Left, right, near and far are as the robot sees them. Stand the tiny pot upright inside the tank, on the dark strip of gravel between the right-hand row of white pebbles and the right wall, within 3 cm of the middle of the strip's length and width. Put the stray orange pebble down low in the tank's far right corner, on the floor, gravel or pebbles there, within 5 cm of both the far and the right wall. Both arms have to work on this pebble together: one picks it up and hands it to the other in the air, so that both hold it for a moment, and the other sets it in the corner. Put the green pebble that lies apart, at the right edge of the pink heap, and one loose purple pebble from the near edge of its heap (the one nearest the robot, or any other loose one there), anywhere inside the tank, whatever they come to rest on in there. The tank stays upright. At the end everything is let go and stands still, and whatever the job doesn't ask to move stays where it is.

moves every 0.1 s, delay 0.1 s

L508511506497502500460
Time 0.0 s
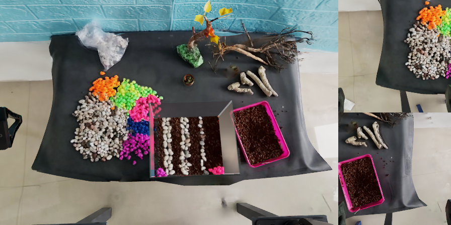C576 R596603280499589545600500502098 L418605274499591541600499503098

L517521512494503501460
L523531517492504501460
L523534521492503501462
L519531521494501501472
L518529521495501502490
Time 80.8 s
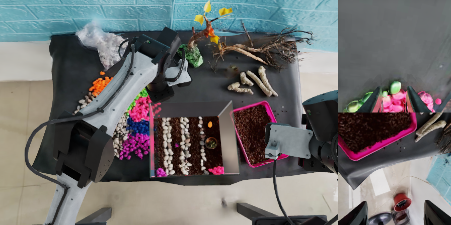C576 R575624271523591535501464593056 L495676307508599490542487410024

L502504501
L502502501
hold
L500500500
hold
L500499500
L500498500
L500497500
L500497500
L500497500500500500495
L500497501500500500495
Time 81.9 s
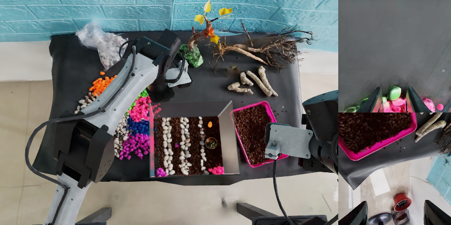C576 R575624271523591535501464593056 L495678307508599490542487410024

L500497501501500500494
L500497501501500500494
L500497501501500500494
L500497501501500500494
L500497501501500500495
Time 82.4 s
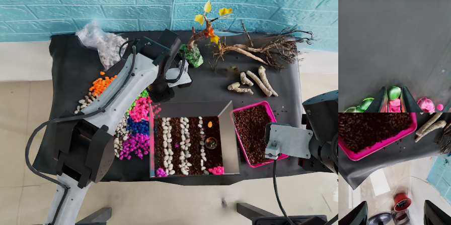C576 R575624271523591535501464593056 L495678307508599490542487410014

L500497501501500500495
L500498501501500500495
L500497501501500500495
L500498501501500500495
L500498501501500500507
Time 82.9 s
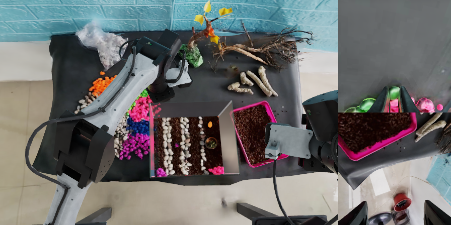C576 R575624271523591535501464593056 L495678307508599490542487410011

L500497501
L500497501
L500498501
L500498501
L500498501
L500497501
L499497501
L499498501
L500498501
L500497501
L499497501
L499497501
L499498501
L499498501
L499498501
L499497501
L499498501
L499498501
L499497501
L499498501
L499498501
L499497501
L499497501
L499498501
L497483504
L494467506501500499500
L489448509503501497500
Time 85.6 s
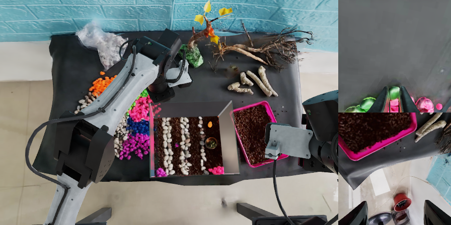C576 R575624271523591535501464593056 L496676308509599491542488410011

L484440507503501496500
L482435497503501495500
L484425491505501494500
L496419480508501493500
L508415474510502493500
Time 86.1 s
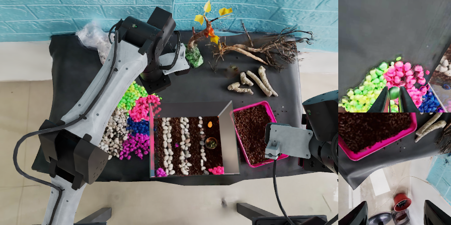C576 R575624271523591535501464593056 L493657310513599496542491410011

L518427463509501494500
L527442453506501497500
L528466451
L524483456501499501500
L516494464500498503500
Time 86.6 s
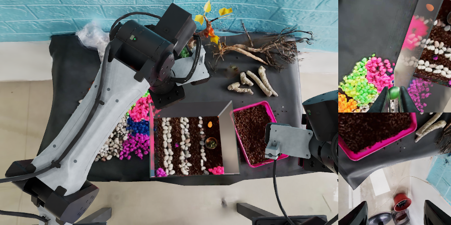C576 R575624271523591535501464593056 L503634294519598503537496407011

L515503472503497502500
L514508476504497500500
L513512476505497499500
L512503488507497497500
L512507494508497496500
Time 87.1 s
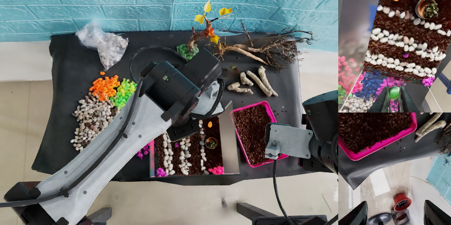C576 R575624271523591535501464593056 L509641278513599498537493407011

L511514496508497495500
L510523492507498496500
L509514498507498496500
L512515501508499495500
L511518503508498495500
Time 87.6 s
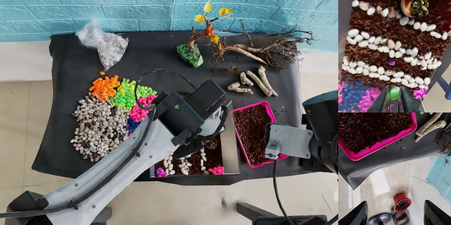C576 R575624271523591535501464593056 L511652271513599499538494408011

L507522502507498496500
L507522503507499496500
L508518506507499495500
L508515508507499495500
L507506510507499495500
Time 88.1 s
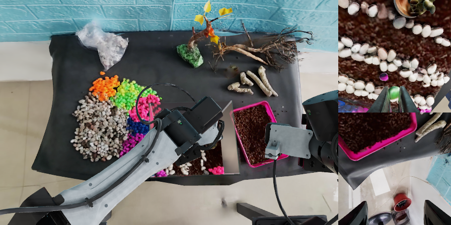C576 R575624271523591535501464593056 L512664268513599500538495408011

L507504510506499496500
L505505509505499497500
L503507507505499498500
L501509505504500499500
L501509505504500499500
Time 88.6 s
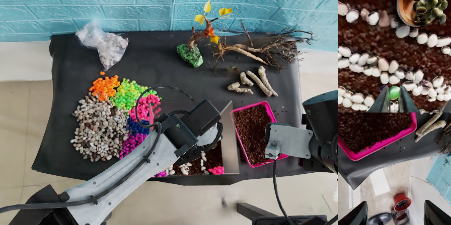C576 R575624271523591535501464593056 L513668269516599503538496408011

L502508506504500499500
L502508506503500499500
L502508506
L501507505
L500507505
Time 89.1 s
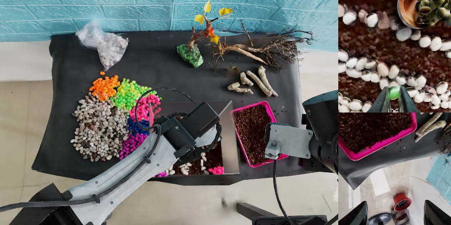C576 R575624271523591535501464593056 L514670269518598504538497408011

L499507504
L499506504
L499506504
L498506503
L498506503
L498506503
L499506503
L499506504
L498506503
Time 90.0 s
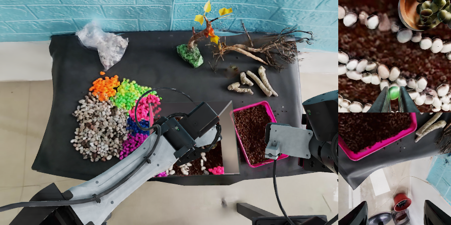C576 R575624271523591535501464593056 L514670269518598504538497408011

L498505503
L498504503
L498504503
L498504503
L498504503
L498504503
L498504503
L499503503
L499503502
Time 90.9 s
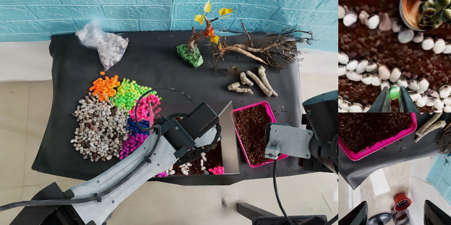C576 R575624271523591535501464593056 L514671269518598505538498408011

L499502502
hold
L500500501501500500514
L500500501500500501514
L499500501500500501509
